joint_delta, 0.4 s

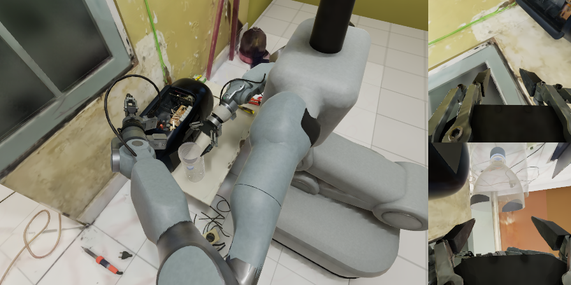R joints -37 58 -41 121 -143 27 -1, 282 215 244, 23 91 -34, -97 26 5, 101. L joints 22 2 30 -116 36 -9 -10, 522 229 392, 75 -62 -22, 9 44 -90, 55. Camera 7 528 921, 26 -47 -84, -87 -48 0

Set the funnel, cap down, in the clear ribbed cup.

R490420532563561474517501 L500500500500500500500501
